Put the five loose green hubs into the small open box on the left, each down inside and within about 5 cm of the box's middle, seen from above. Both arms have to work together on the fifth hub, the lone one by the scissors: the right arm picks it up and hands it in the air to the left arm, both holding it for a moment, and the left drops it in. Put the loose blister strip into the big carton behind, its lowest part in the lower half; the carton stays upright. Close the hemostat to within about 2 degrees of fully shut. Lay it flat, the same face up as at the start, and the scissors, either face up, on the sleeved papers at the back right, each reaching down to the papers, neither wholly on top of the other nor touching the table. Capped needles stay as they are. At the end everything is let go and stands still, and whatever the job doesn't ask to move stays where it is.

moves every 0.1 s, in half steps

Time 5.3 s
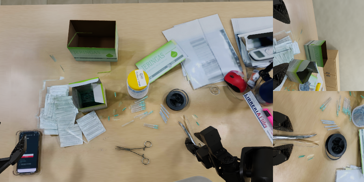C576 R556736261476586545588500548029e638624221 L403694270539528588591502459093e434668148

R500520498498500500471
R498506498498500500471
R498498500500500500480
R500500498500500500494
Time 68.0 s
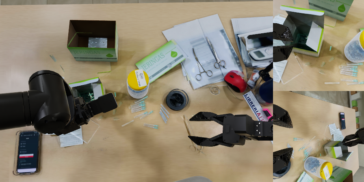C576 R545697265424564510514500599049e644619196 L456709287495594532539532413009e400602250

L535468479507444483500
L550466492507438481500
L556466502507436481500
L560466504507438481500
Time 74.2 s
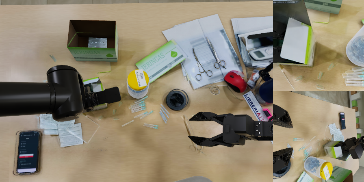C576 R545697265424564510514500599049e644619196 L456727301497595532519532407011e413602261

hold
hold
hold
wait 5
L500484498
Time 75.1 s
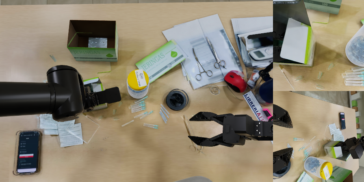C576 R545697265424564510514500599049e644619196 L457727301497595532519532407008e413602261

L500468494
L501438484
L504416474
L505400458502502498515
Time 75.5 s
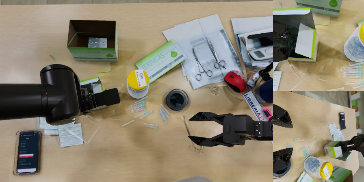C576 R545697265424564510514500599049e644619196 L457714296496595531519531407010e410594256

L504396444504502498515
L502410442502500500524
L502424450502500500517
L502450468504502500516
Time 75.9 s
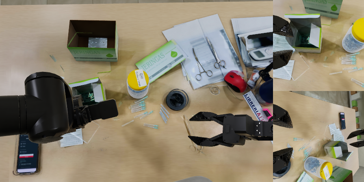C576 R545697265424564510514500599049e644619196 L456698284496595531519532407033e404586247

L501468482502502498509
L499486492500500498505
L502492500
hold
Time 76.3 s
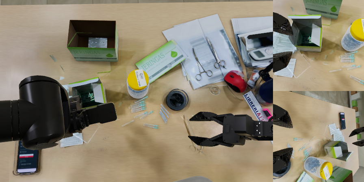C576 R545697265424564510514500599049e644619196 L456696282497595532519532407040e402584244

hold
hold
hold
hold
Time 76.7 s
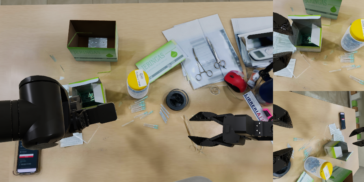C576 R545697265424564510514500599049e644619196 L457696282497595532519532407040e402584244

hold
hold
hold
hold
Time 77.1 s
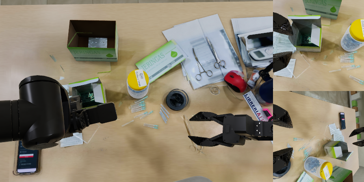C576 R545697265424564510514500599049e644619196 L457695282497595532519532407040e402584244

hold
hold
hold
hold
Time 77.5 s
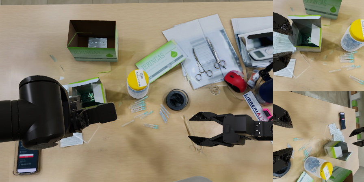C576 R545697265424564510514500599049e644619196 L457695282497595532519532407040e402584244

done
